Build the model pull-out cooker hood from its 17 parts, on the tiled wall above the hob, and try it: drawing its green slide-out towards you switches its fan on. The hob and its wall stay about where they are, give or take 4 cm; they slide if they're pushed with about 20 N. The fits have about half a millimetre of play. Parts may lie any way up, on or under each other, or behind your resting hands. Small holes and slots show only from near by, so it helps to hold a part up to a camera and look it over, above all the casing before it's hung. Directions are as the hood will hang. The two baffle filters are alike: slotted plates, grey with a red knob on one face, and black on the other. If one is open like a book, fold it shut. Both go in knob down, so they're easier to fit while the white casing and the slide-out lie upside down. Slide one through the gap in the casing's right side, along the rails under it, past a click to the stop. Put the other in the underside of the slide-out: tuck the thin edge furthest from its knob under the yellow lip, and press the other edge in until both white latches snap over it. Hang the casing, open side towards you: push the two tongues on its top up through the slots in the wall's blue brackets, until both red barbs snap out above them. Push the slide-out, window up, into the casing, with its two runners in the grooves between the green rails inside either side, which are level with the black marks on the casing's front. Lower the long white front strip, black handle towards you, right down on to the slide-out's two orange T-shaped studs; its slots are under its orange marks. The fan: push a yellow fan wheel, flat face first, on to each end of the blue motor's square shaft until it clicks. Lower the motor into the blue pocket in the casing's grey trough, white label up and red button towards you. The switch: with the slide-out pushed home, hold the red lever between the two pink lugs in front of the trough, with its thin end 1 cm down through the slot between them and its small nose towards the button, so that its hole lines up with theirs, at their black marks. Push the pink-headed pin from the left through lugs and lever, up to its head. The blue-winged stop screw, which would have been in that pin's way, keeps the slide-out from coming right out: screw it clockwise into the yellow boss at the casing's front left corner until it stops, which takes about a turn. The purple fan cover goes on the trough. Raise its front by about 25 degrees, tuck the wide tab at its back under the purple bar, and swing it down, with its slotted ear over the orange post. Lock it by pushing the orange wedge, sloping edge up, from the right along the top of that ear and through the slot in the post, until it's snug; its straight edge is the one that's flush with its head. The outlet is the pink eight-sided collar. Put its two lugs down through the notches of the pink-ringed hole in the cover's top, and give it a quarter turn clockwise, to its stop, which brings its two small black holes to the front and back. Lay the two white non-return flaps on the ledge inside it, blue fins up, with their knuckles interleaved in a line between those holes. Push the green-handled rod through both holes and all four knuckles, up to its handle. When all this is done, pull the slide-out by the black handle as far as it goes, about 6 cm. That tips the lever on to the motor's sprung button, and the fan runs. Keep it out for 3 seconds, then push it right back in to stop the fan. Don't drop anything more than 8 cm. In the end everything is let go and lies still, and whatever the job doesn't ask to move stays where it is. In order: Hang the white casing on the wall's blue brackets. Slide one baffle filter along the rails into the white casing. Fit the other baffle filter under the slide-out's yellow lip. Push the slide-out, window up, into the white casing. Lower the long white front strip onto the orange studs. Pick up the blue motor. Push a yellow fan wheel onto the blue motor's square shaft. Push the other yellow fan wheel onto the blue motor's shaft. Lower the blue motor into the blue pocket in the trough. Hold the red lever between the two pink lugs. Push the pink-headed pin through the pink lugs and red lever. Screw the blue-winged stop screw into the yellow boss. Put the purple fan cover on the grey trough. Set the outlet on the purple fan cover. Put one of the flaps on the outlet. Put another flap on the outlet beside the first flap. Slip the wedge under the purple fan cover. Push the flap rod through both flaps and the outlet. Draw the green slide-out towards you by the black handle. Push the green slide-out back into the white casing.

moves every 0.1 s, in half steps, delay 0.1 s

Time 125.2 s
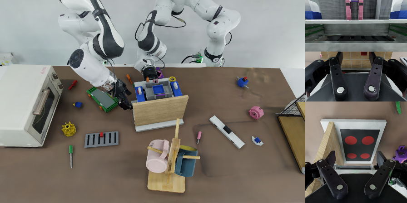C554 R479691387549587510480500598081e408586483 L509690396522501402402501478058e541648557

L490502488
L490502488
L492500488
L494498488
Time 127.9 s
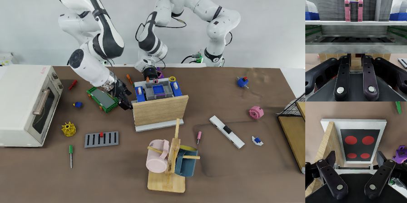C554 R479691387549587510480500598081e408586483 L508690395519500402402499481022e541650557

L528504507
L528506507
L524506507
L520506506
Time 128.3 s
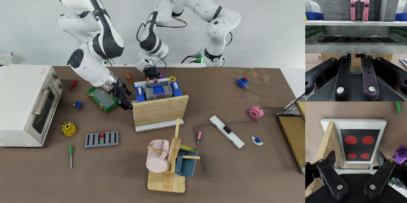C554 R479691387549587510480500598081e408586483 L510690395519500402402499481022e541650558

L516504504
L516504504
L516504504
L516504504
L516504504
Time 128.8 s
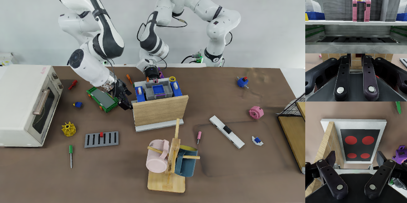C554 R479691387549587510480500598081e408586483 L510690396519501402402499481022e542650558

L516504504
L516504502
L516504502
L516504502
L516504502
L516504502
L512504502
L508504502
L504504502
L500504502
L496504502
L492506502
L492506502
L492506502
L492504502
L492504502
L492504502
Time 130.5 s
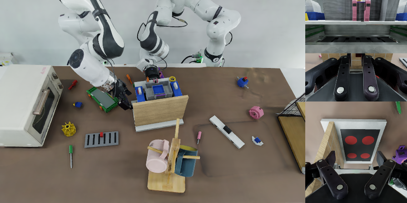C554 R479691387549587510480500598081e408586483 L510690396519500402402500481023e542650558

L492504500
L492502500
L494500498
L496500498
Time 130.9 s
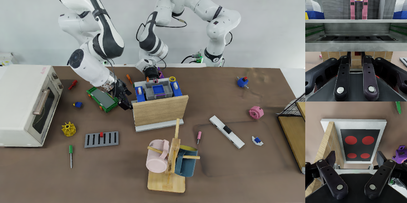C554 R479691387549587510480500598081e408586483 L509690396519499402402500481022e542650558

L498502496
L500502496
L502502496
L502502496
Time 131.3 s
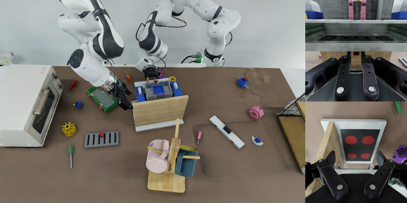C554 R479691387549587510480500598081e408586483 L509690396519500402402500481022e542650558

L502500496
hold
hold
hold
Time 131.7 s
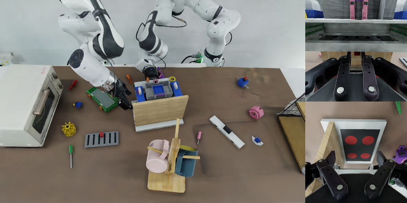C554 R479691387549587510480500598081e408586483 L509691396520501402402499480022e542649557

hold
hold
R496490500 L498500510
R490482498 L495500522
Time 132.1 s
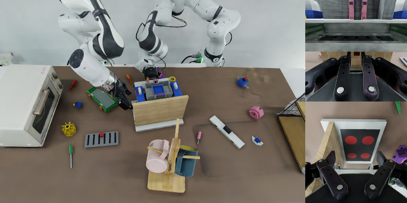C554 R479691387549587510480500598081e408586483 L509691396520501402402500480022e542649557

R482466498 L493502540
R472454497 L491504556
R456442495496490504500 L500502582
R442434493490482508500 L512498600500498502500
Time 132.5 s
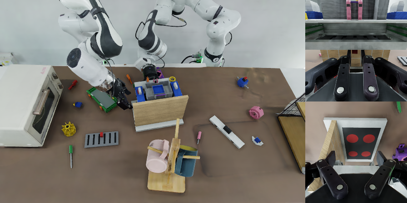C554 R478687385550586510479500598081e407585483 L507690399520501402402500480022e543648560

R424448484478460517500 L560482603500494502500
R413464474467442525500 L604468598502492502500
R409488468463428531500 L640456585504488504500
R411504462461422533500 L658448574504486506500
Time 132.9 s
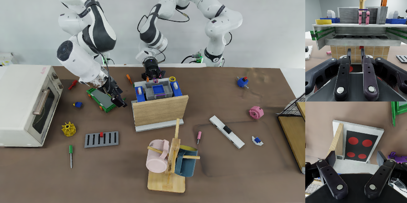C554 R469680381543590510461509592081e406585484 L512687412521499402402499479022e553643569

R417520456459420535500 L665448562508482506500e619434565
R421532452459418535500 L665450556510482506500
R425542446459418535460 L663450548514480506500
R427546440457418533460 L661452542516478508500
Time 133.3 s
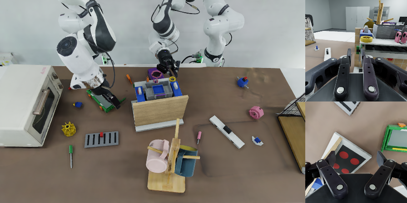C554 R458682376525597504427516566081e406585483 L534677420530500405405497470022e567635577

R427554440457418533460 L661454538524476509500
R427560442457418533477 L659458534528476511500
R431566448459422533493 L657462528536478511500
R437570453461424531500 L654466524542478513500
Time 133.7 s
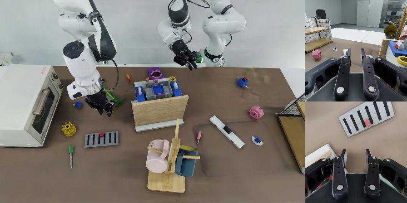C554 R448691365511599489403513522040e406587480 L560664423544512411411497455022e586624581

R449570461467436527500 L650468519548480513500
R459570467471448523500 L646468515552484515500e636452487
R473566475480464518500 L640466511560488517500e626458481
R482562480488476512500 L638462507564492519500
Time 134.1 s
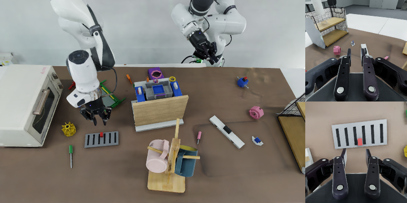C554 R442700360505597478400505497040e405588476 L581657424552533421416504446022e601617580

R488540488492486508500 L634458501572498522500
R490520490494490506500 L628450497575502524500
R490504494494492506500 L616446489577510530500
R490496494494492506500 L602450480581514534500
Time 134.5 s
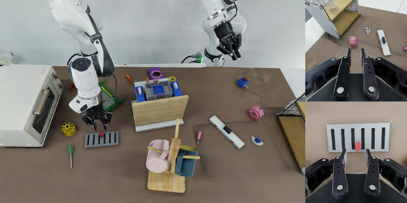C554 R442707358505597477400503491040e405590472 L605650425549565441416515448022e614610575

R490494494494494506500 L585458466581522538500
R490494496494494506500 L569464454581526540500
R492494498494496504500 L537476437577530542500
R496496502 L514482426575534544500
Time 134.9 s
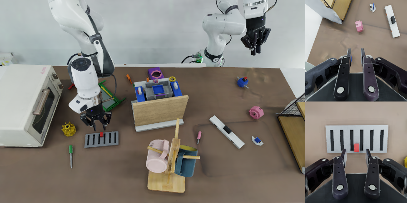C554 R441707357504597475401501489040e405590472 L623643424523593472406514468022e621598559

R498498506 L474496423559530537500
R500500508 L446508425545524531500
R500498508 L429514440530514519500
R500496508 L427516458518508510500
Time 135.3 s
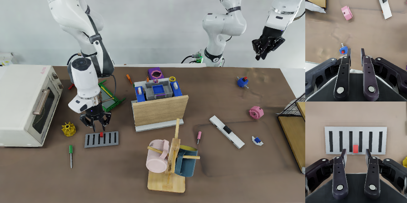C554 R440707357504597474401501488040e405590472 L621644415504600494401503483022e623587539

R500496506 L448506479510504506500
R500496504 L468498493
L484490502
L490490504
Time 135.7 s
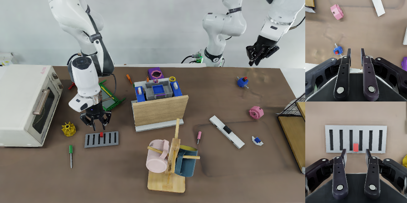C554 R440706358503596474401500488040e405589473 L614646410501600500401501487022e622584530

L490492504
L490494504
L492496504
L494496502
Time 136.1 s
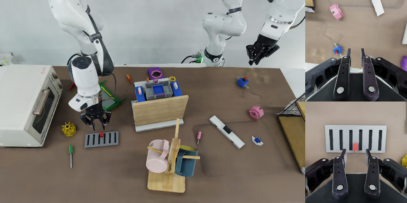C554 R440706358503596474401500488040e405589473 L614645411500600500401500487022e622584530

L496498502
hold
hold
hold
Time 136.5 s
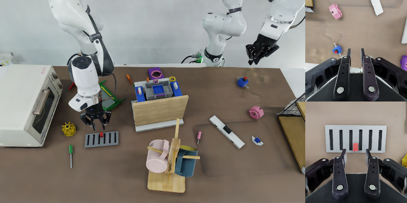C554 R440706358503596474401500488040e405589473 L613645411500600501401500487022e622584529

hold
hold
hold
hold
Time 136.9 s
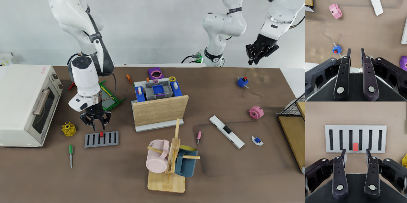C554 R440706358503596474401500488040e405589473 L613645411500600501401500486022e623584529

R502520494
R502536490
R502548486
R502552482
